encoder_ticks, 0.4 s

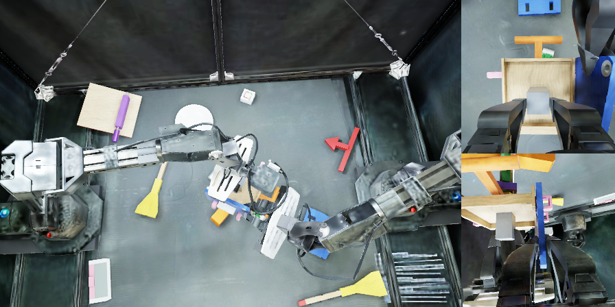R joints 23 -6 26 -50 50 -98, -42 -39 207, 35 62 -70, -87 50 1, 8. L joints 7 19 -16 -8 73 36, 36 -27 186, -12 -23 -96, -87 49 -1, 28. Camera -160 -4 981, 32 -1 -95, -7 -100 -1
2311,1983,2341,1474,2616,935,8,2132,2268,1866,1954,2877,2461,28

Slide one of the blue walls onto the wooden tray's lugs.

2307,1976,2349,1474,2607,929,0,2132,2268,1866,1954,2876,2461,0
